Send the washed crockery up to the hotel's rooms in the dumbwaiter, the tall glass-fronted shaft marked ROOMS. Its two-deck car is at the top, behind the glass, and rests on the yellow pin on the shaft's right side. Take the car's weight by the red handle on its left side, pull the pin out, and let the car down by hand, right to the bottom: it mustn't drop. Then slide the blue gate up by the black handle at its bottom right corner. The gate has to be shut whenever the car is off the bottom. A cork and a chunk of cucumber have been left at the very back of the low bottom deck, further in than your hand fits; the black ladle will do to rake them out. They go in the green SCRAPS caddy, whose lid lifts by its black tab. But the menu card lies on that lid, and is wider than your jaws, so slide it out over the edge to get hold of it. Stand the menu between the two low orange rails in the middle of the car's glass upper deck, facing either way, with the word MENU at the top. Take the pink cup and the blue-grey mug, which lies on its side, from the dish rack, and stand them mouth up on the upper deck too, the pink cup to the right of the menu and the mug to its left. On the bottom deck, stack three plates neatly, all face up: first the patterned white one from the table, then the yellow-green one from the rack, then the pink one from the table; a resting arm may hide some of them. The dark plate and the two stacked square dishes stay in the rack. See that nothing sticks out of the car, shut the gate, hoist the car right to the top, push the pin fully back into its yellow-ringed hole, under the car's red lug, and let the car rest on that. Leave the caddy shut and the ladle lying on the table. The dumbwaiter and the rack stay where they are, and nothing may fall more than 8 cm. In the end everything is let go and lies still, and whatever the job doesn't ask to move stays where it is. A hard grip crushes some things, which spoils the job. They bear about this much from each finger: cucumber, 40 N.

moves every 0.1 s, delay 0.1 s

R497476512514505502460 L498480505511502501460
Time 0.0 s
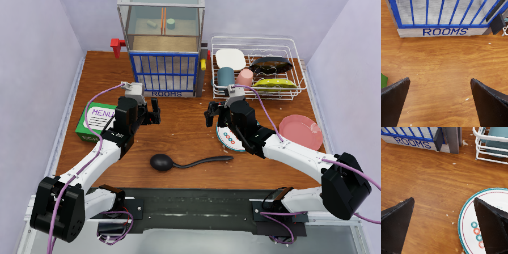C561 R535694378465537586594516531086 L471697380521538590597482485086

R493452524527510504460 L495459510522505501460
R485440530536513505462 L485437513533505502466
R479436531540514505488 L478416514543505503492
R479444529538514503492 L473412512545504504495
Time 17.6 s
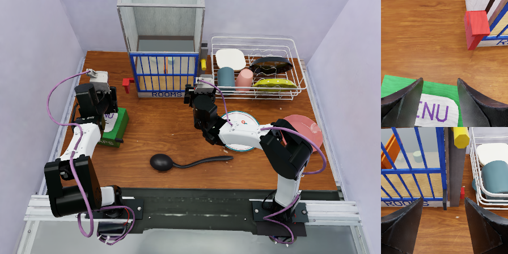C561 R517692402495506600600502505060 L429700391502547588600502497048

R493562522492501497500 L476500465474516500500
R497527533498502501500 L474499470476514500500
R496502542502502504500 L473501476477513499500
R499493541503502505500 L477502484482511499500
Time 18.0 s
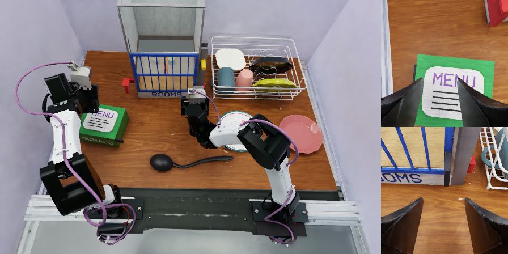C561 R515712406496515599600498504060 L414693382505566575599504490048

R501496535502502503500 L481500491487510499500
R500503523 L494503496492509498500
R498507514 L502504500495508497500
R499508509 L507506503498507497500
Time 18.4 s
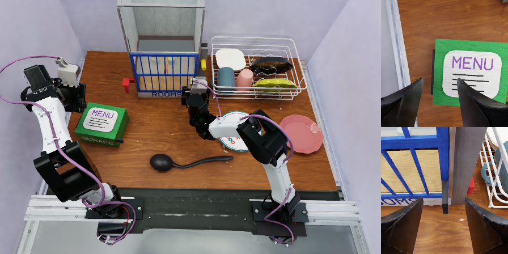C561 R516709413497512599600501502060 L407692378506573568599504487048

R500507508 L507505505499505497500
R500507508 L505504507501504497500
R500507508 L505503508501504497500
R501507507 L504502508501504498500
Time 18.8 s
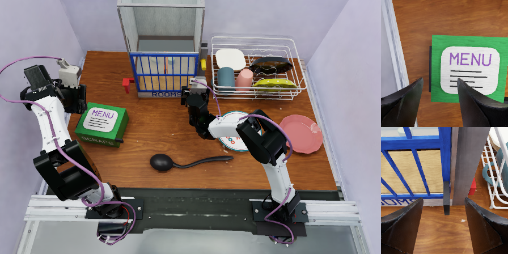C561 R515710414497512599600501503060 L409693378510575566599501484048

R502507505 L503501506502503499500
R502504502 L502498504
L502498503
L500498502
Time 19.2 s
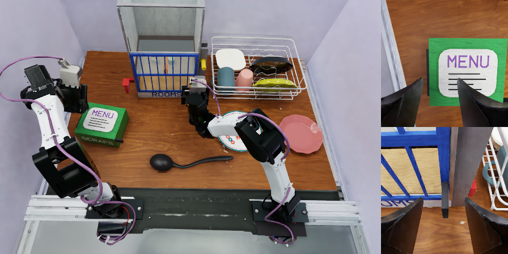C561 R516712415498513599600500502060 L409693379513574566598500481048

L500498502
R499498500
hold
hold
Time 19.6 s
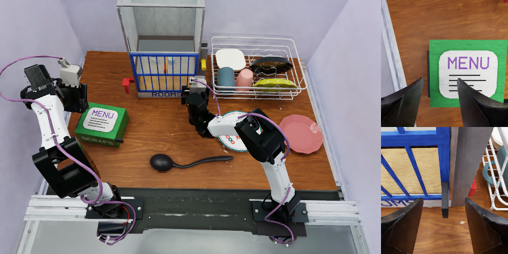C561 R515711416498513599600500502060 L409693379512574567598500481048

hold
hold
hold
hold
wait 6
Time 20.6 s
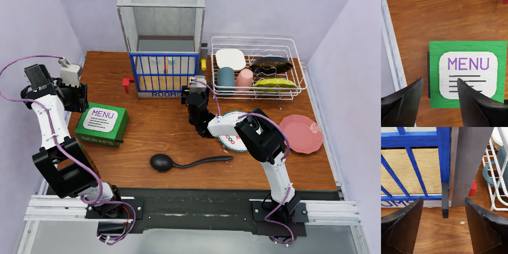C561 R515711416498513599600500502060 L409693380512573567598501481048

L500502499
L500502499
L500502499
L499502499
hold
R500499500500500500460
R500500500500500500460
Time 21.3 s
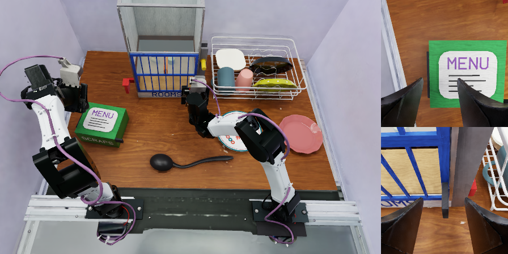C561 R515711416498513599600500502055 L409693379512573567598501481048

R500500500500500500460
R500500500500500500478
R500499500500500500483
R498499500500499501493
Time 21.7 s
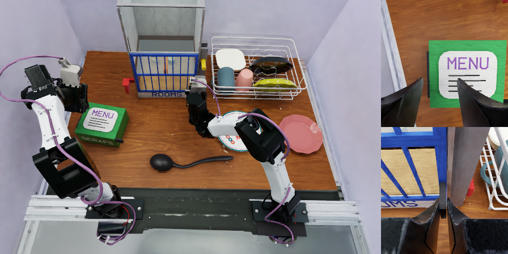C561 R516711416499513599600499501008 L409693379512573567598501481048

R499499500500499501493
R499499500500499501493
hold
R499500500
R499493500
R499487500
R499473500
R499457500
R500443500
R500428500
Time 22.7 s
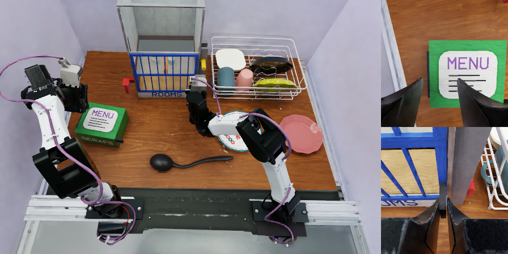C561 R516711416498518598600499502008 L409693379512574567598501481048

R501416500504501501493
R501426500506501501493
R501425500506501501493
R501425501507500502493
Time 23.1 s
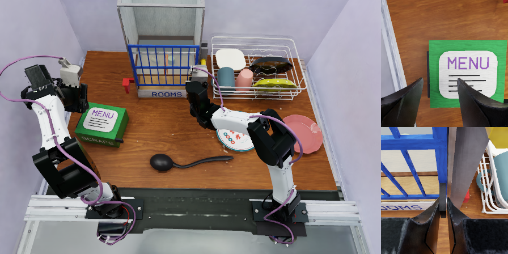C561 R516700416498520598600499502008 L409693379512574567598501481048

R501417501507500502493
R501423501508500502493
R501417500509500503493
R501415501509500503493
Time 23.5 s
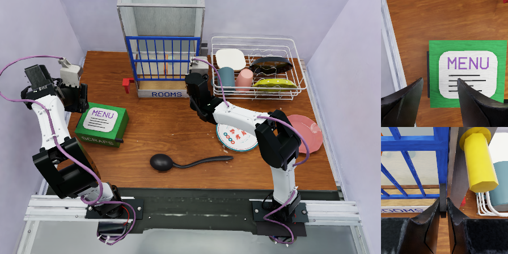C561 R516690416499522598600498501009 L409693379512574567598501481048

R501424501509500503493
R501418501510499503492
R501414501510499504492
R501422501510499504492
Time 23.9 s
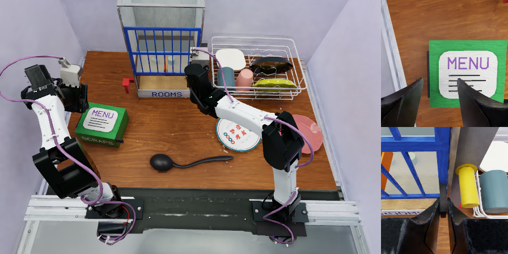C561 R516681416500523597600497501009 L409693379512574567598501481048

R502417500511499504492
R501415500511499504492
R501424500511499504492
R501419500511499504492
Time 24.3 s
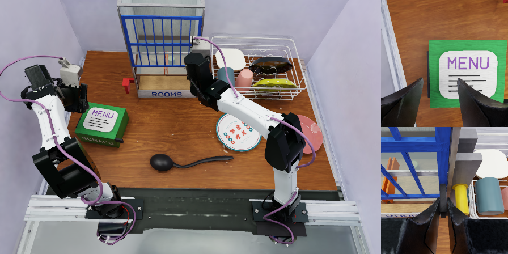C561 R516667416500523597600496500009 L409693379512574567598501481048

R501420501511499504492
R501428501511499504492
R502438501510500504492
R501455502508500502493
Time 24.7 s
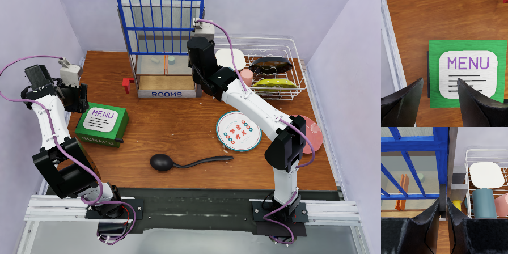C561 R516655416498521598600498502008 L409693379512574567598501481048

R501456502509501503493
R501456502510500503493
R501464501512500504492
R501470501512500504492
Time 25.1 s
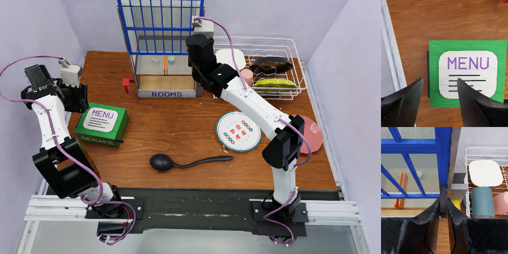C561 R516655416499524597600497502009 L409693379512574567598501481048

R501475501512500504492
R501475501512500504492
R501479501511501504492
R500482501510501503493
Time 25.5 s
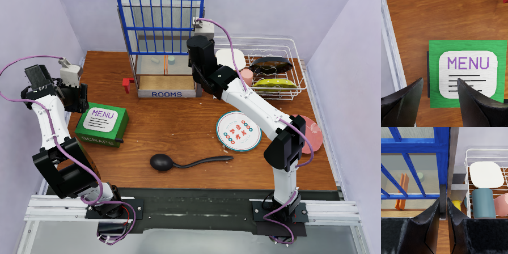C561 R516655416498522598600498502009 L409693379512574567598501481048

R500485501509501503493
R500488501508501502493
R500491501508501502493
R500494501507501502493
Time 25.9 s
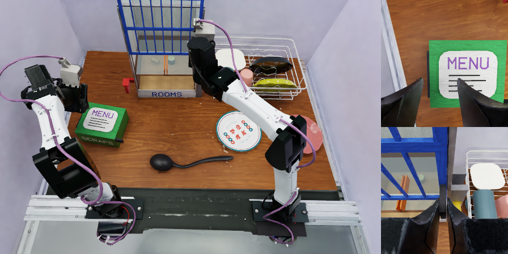C561 R516655416498519598600499502008 L409693379512574567598501481048

R500494501507501502493
R500494501506501501493
R500494501505501501493
R500494501505501501493
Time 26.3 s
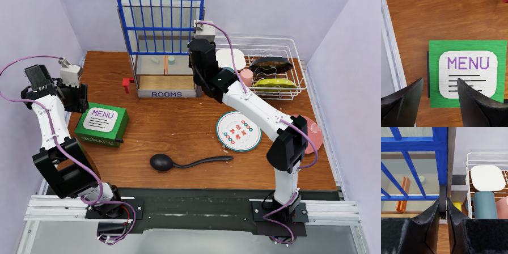C561 R516655416497518598600499503008 L409693379512574567598501481048

R500494501505501501493
R500494501505501501493
R500494501505501501493
R500494501505501501493
R500494501505501501493
R500494501504501501531 L503500496499499500460
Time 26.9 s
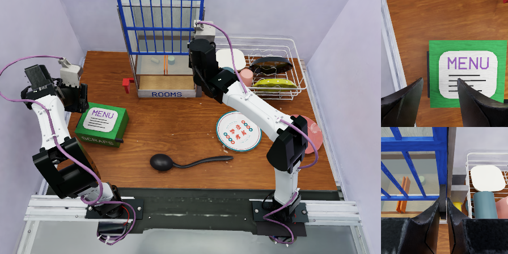C561 R516655416497517598600499503008 L409693379512574567598501481048

R500494501504501501531 L506500492499498500460
R500494500504501501527 L506500492500498500464
R501499499 L506499493500498500492
R502502498 L504494497
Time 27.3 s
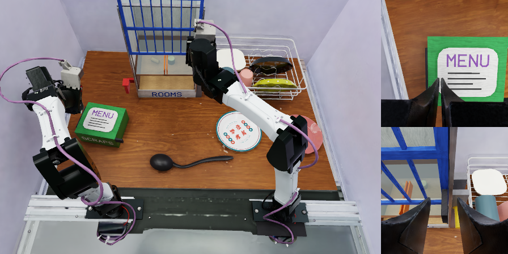C561 R515654417497514599600501503038 L410695377512575565598500482000

R503499498 L503493499
R504497498 L503493500
R504497498 L504493500
R505497491501502501500 L504494500
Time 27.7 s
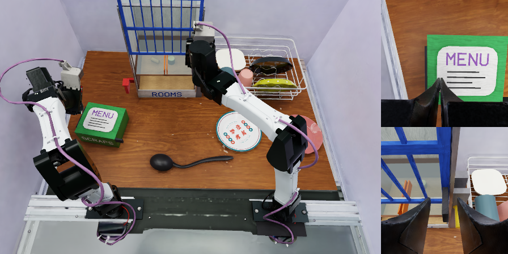C561 R515654417497514599600500503038 L410694377511575565599500483000

R505497484501503502500 L504496500
R501505468499497498500 L503499501
R495508456497492494500 L502501501
R499522447491482485500 L501502501
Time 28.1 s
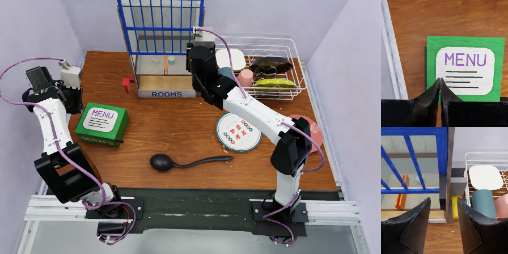C561 R516658409497516599600496504038 L411693377510574567599501483000

R503530445487474478500 L500502501
R510543447483466472500
R513552448480460469500
R513559446478454469500
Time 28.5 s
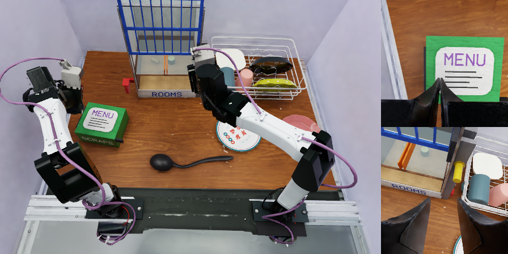C561 R518663393480526594595481526038 L411693377511574567599501483000

R515564445477450471500
R516565441477446477500
R515564436477443482500
R515561434479442491500
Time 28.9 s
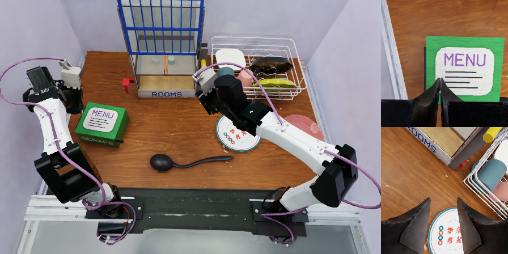C561 R525678379454551573568469566038 L411693377510574567599501483000

R514557432481442498500
R515555432483445507500
R515551433485447514500
R518550436486455521500
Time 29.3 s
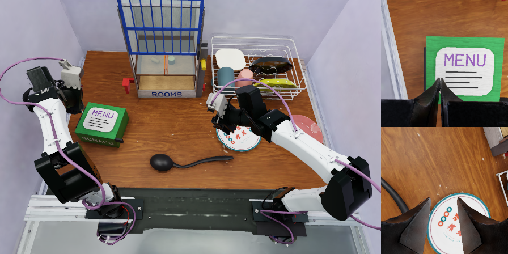C561 R535698361429563531525481595038 L411693377510574567599501483000

R521549439487462524500
R518542448487473523500
R513531459489480522500
R502514474492486518500
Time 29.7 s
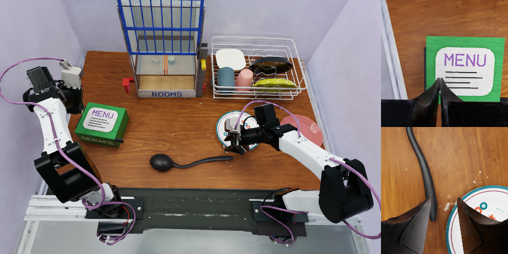C561 R545714347416553505503495600038 L411693377511574566599501483000

R497506482493490513500
R494498487494493510500
R494496489494495508500
R496498489493497507500
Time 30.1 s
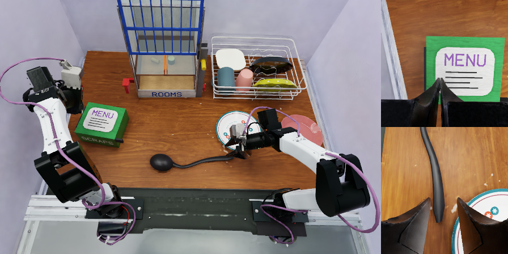C561 R546716345412548501497494600038 L411693377511574566599501483000

R496499490492497506500
R497500490492498505500
R498500492493498504500
R499499493495499503500
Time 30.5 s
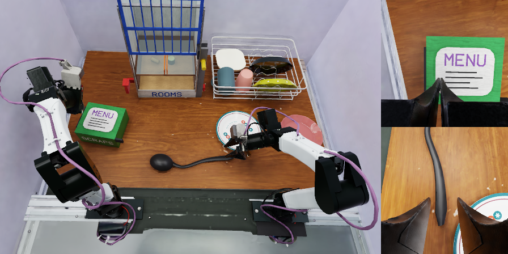C561 R545716344411545497495497600038 L411693377511574566599501483000

R500499495497500502500
R500499497
R500501498
hold
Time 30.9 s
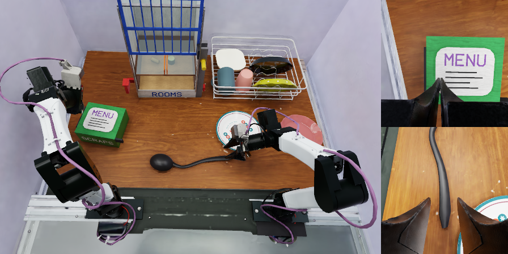C561 R544715343409542495495500600038 L411693377511574566599501483000

hold
hold
hold
hold
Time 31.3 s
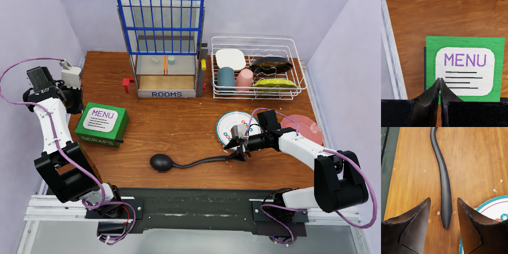C561 R544716342410542495495501600038 L411693377511574566599501483000

R500499502
R500504499500499498500 L494504505503501501500
R500509497499499498500 L489509509505502503500
R500509497 L483523509504501502500
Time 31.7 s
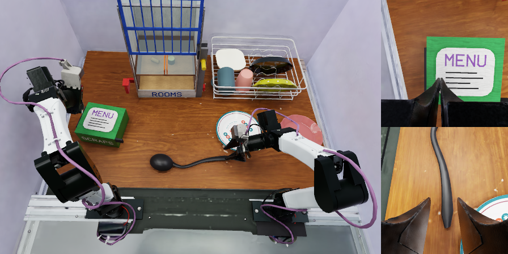C561 R544716342410542495495502600038 L410693378510573567599502483000

R501509498 L479536505
R500507500 L481540502501500499500
R500506502 L484537501
R500506502 L492527501503501499500
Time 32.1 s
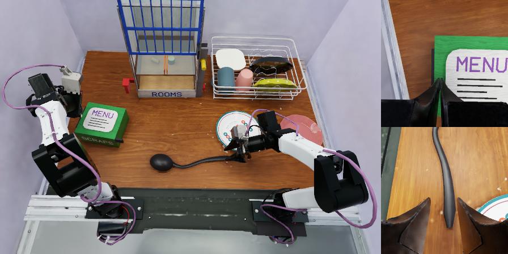C561 R545717341410543494495503600038 L405704379509574566599502484000

R500506501 L497521502504502499500
R497505508504500500500 L499515500503501498500
R494504514508500501500 L500513499503500498500
R493510513507500501500 L507511497502500498500
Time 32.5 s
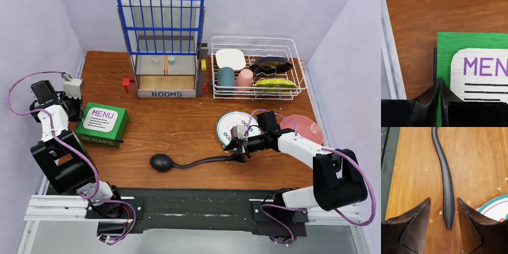C561 R544718342410543495495502600038 L404710380509573568599503484000

R493517509504500500500 L513511494501499497500
R494520505 L522511490500499496500
R494521503 L529511489498499495500
R495517504 L535512487497500495500
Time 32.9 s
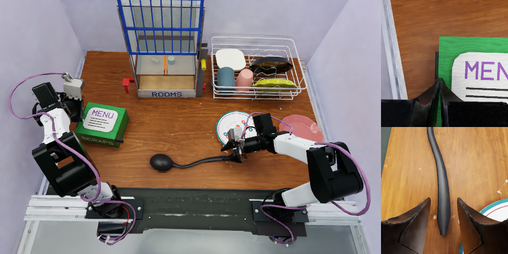C561 R543723343410542494494500600038 L405710381507569572599506485000

R496515505 L536512486496499494500
R497513505501501500500 L538515480495500493500
R497512504 L540517476492500492500
R498510502 L536509474491502491500
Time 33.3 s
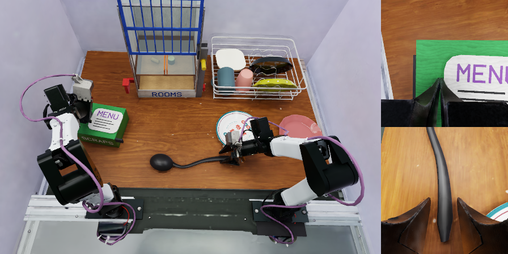C561 R541729343410542494494500600038 L415709380509567574598506483000

R498509501500501499500 L531501473490503490500
R499505502 L511479477492502491500
R500505501 L495456484496502492500
R501505501 L476433496502500494500
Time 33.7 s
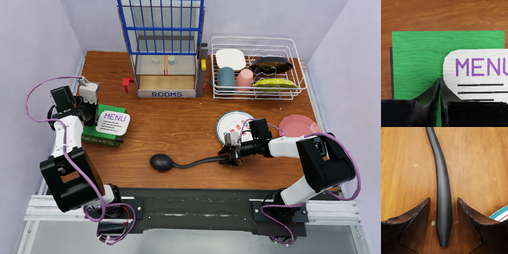C561 R541730343409541495494499600038 L420708376513571569598500480000

R501505500 L461421504508499497500
R501505500 L464437504506500498500
R501505500 L473455502504501498500
R502505500 L489478497500502497500
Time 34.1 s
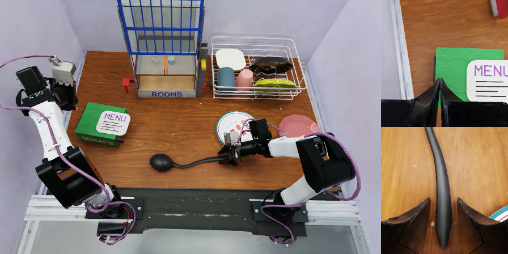C561 R541730343409541495494499600038 L405683380508564577599504486000

R502505500 L500491495499503496500
R502505500 L504497493499503496500
R502505500 L503498495500502497500
R502505500 L501496496501502497500
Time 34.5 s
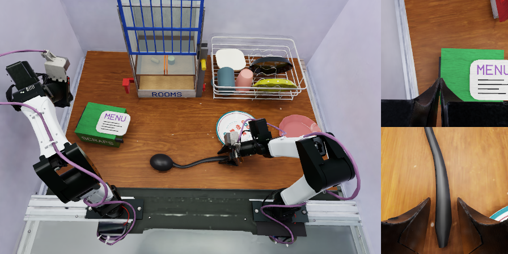C561 R540730343409541495494499600038 L404681379511565575599502484000

R502504499 L501496497
R503505500 L501496498
R503505500 L500496499
R503504499 L501497500
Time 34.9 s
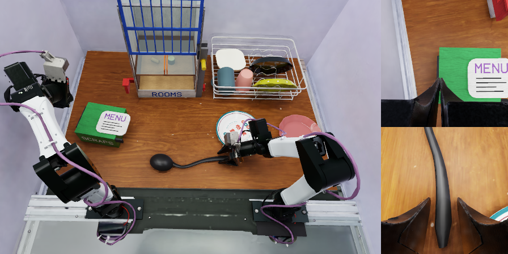C561 R540730343409541495494499600038 L405681379513564576599501483000

R502504499
R502504499
R502504499
R502504499
